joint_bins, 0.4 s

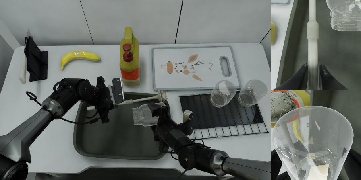R joints 59 93 -35 47 -28 73, 273 -14 134, 71 49 -52, -55 -8 -83, 76. L joints -22 92 -62 -18 47 69, 312 122 145, 21 -32 -92, -97 -18 -15, 15. Camera -5 0 869, 46 6 -89, 3 -100 -5

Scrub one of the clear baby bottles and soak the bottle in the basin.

128 128 128 128 127 128 142 163 114 145 116 136 171 0
